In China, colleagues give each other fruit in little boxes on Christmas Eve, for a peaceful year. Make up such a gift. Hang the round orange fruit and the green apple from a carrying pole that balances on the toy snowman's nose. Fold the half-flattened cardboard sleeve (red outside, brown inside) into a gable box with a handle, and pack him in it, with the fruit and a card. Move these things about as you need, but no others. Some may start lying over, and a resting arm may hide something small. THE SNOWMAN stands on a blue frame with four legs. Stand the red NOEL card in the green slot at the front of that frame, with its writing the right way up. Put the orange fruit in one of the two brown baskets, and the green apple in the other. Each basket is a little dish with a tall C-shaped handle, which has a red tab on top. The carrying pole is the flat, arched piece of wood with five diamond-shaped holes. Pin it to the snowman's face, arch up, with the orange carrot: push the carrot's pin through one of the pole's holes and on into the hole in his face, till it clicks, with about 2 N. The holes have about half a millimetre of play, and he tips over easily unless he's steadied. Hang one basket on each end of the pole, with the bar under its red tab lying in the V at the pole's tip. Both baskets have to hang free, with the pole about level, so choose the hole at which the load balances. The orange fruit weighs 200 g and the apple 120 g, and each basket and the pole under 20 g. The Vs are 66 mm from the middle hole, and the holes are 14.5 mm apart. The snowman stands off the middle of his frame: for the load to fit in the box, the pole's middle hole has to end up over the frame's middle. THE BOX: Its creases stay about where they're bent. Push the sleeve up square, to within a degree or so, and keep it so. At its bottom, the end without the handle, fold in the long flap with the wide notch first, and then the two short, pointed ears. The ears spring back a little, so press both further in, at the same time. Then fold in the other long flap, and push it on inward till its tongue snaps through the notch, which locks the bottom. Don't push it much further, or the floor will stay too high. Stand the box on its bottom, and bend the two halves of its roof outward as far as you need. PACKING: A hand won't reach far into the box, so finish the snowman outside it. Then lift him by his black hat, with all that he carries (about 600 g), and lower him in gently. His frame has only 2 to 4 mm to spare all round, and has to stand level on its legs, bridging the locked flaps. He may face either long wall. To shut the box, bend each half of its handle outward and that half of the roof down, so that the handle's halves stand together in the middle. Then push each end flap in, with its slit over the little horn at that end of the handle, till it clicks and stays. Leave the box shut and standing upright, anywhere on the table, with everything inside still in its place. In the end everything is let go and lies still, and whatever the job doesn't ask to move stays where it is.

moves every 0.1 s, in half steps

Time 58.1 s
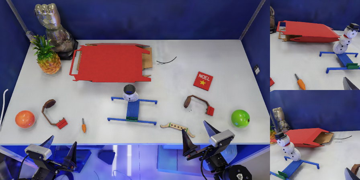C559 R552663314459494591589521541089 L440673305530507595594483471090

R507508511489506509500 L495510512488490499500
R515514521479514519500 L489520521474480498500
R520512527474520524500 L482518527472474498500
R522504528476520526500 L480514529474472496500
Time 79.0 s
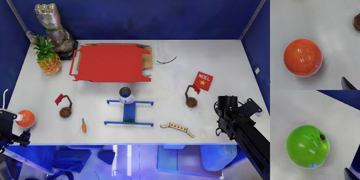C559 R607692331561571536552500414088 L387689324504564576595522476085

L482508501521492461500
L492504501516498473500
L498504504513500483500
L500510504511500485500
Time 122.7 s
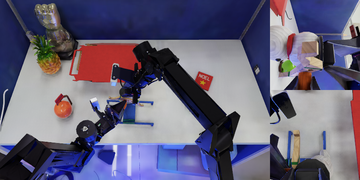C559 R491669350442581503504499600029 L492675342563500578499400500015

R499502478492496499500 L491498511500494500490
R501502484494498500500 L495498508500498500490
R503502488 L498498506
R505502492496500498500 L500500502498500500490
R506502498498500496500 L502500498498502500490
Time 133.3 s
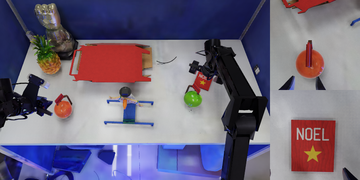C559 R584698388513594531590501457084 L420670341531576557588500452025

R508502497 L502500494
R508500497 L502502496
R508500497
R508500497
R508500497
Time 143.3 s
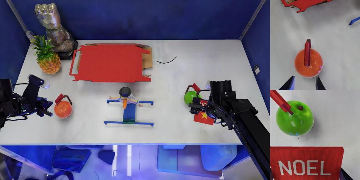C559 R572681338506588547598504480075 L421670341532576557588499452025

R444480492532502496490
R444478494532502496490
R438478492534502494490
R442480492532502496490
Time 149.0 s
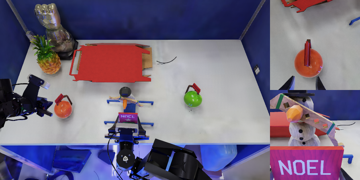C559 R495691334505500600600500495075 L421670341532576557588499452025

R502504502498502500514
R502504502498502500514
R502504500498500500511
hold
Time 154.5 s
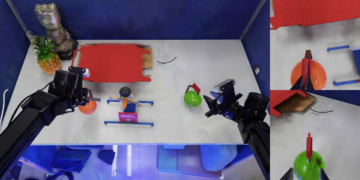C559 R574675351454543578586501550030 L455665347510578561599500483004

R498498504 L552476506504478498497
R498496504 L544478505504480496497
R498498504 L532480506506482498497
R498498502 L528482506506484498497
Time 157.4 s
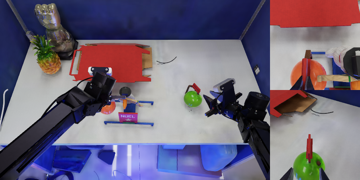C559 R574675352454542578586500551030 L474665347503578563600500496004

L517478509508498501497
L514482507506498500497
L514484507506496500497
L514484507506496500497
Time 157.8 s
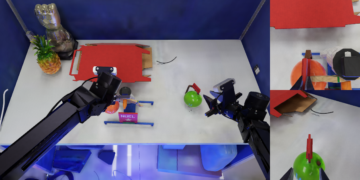C559 R574675352454542578586500551030 L477664347503577563600501495004

L514484507506496500497
L505484508506498500497
L497484508506498500497
L495492508506496500497
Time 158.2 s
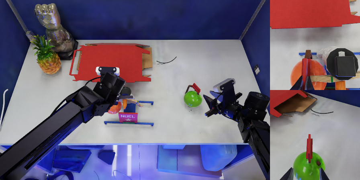C559 R574675352454542578586500551030 L479664346503578563600501495004

L497500508506496500497
L495506510506498500497
L497506510508498501497
L499508512508498499497
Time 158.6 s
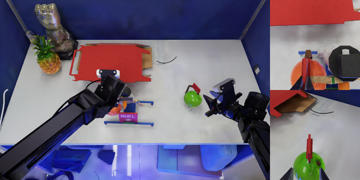C559 R574675352454542578586500551030 L479669346502578563600501496004

L497508512508498499497
L499508512508498499497
L501510512506498498497
L505510510506498498497
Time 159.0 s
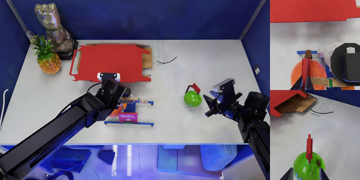C559 R574675352454542578586500551030 L479673347502577563600501496004

L507512509506498500497
L509512509506498500497
L507512509506498500497
L509510511506496500497
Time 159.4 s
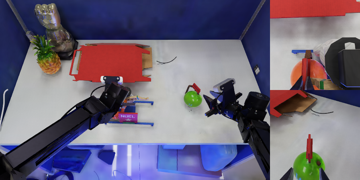C559 R574675352454542578586500551030 L481678347503578563600500495004

L511510509506496500497
L503504508506496500497
L499496508506498498497
L502496506504498498514
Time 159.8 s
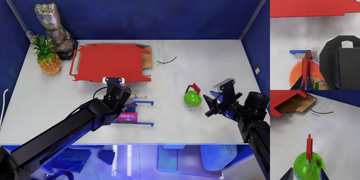C559 R574675352454542578586500551030 L483679347502576565600501496005

L502496506502500498512
L500496504502500500509
L504496502
L504496502
L504496502
L504496502
L504496502
L502484494
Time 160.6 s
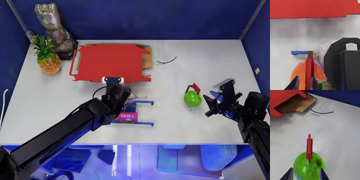C559 R574675352454542578586500551030 L482679347501576565600501497015

L503472484
L502462476
L498460474
L491476483
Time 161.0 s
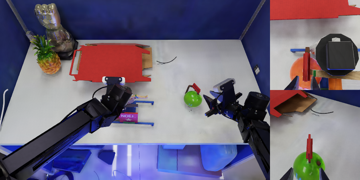C559 R574675352454542578586500551030 L484673344503576565600500495015

L490492493
L490498497
L490496499
L490496499
L492496499
L492496499
L490496499
L490498499
L490498499
L492498499
L492498499
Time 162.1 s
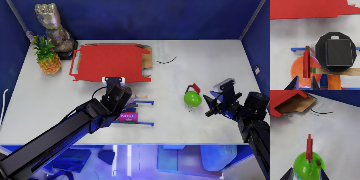C559 R574675352454542578586500551030 L483673343503576565600500495015

L490498499
L490498499
L492498499
L492498499
R489510517 L477474488504496500500
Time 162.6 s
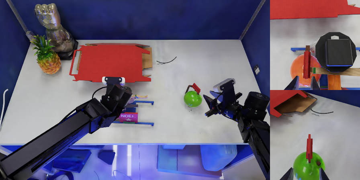C559 R573675352453542578586500552030 L483673343503576565600500495015

R477518537 L464452475508496501500
R479520539 L439450482514496501519
R488514533 L424468495518496503519
R490510529 L422480503520498503510
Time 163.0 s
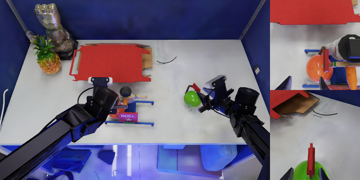C559 R569678358452543577585500553030 L473665340503570572600499497033

R492510526 L425474505522500501512
R493510522 L425470505522500499511
R495508520 L430472503520500499506
R497504512 L460484501512502501500
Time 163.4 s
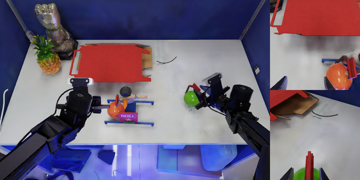C559 R567680362453543577585500552030 L459660341502560580600499498043

R502502506 L488494501
R504500502500502500470
R504500502500502500470
R502500502500502500484
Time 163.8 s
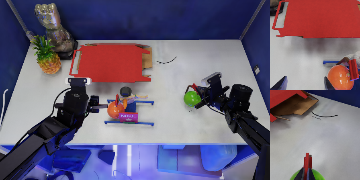C559 R567680362453542577585500552004 L459660341503559581600499497043

hold
hold
hold
hold
hold
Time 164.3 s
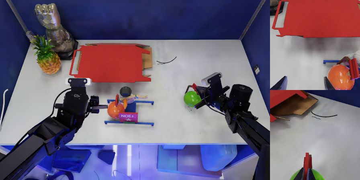C559 R567680362453542577585500552004 L459660341503559581600499497043

R502472500
R502444500
R492426495502502500496
R483428491502504500496
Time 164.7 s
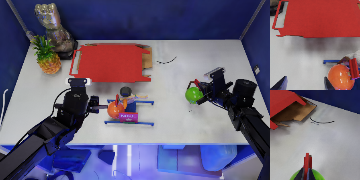C559 R567671362455542578586499550004 L459660341503559581600499497043

R459454481498514502496
R441470476498524502496
R447482476500524502496
R453482479500526502496
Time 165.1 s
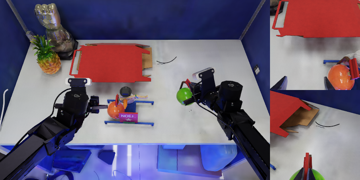C559 R555666358464544582591500541004 L459660341503559581600499497043

R449478479502530500496
R451476479502526502496
R457480479502528502496
R453480477502532502496
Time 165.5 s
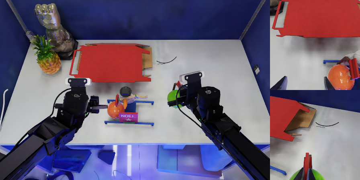C559 R544664353477544587597499526004 L459660341503559581600499497043

R457476481502528502496
R457472481502530502496
R453472479502534502496
R457480479502528502496
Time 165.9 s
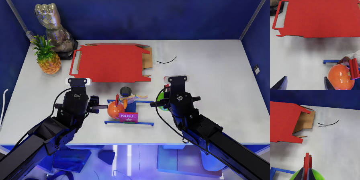C559 R532660348490544589599499512004 L459660341503559581600499497043

R469482484502526500496
R475484488502524500496
R475484488502522500496
R485488491502518500496
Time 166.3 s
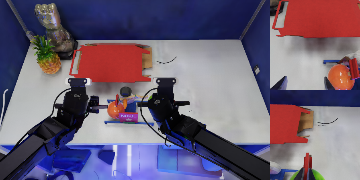C559 R525658346500544590600499501004 L459660341503559581600499497043

R492494497504512500496
R494496502504508500496
R492494503504506500496
R496490504504504500496
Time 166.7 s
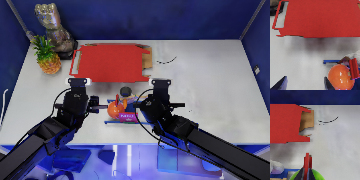C559 R522659345502544590600499498004 L458660341503559581600499497043

R498492504504506500496
R496492504504506500496
R494494502
R494492502
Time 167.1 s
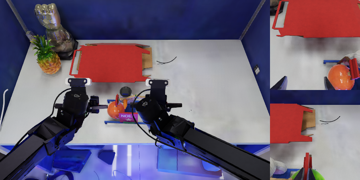C559 R520660345502544590600500498004 L458660341503559581600499497043

R500492502504504500496
R506490502
R508490503504504498496
R508490503504504498496
R508490503504504500496
R508490503504506500496
R508490503504504500496
R508490503504504498496
R508490503
R508490503
R508490503
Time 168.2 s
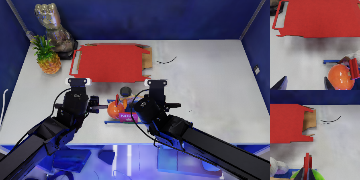C559 R519660345502544590600500498004 L458660341503559581600499497043

R508490503
R506492502
R504494502
R502494500
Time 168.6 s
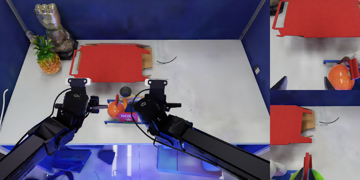C559 R520659346503543590600499497004 L458660341503559581600499497043

R502496500
R502496500
R502496500
R502496500
R502496500
R502496500
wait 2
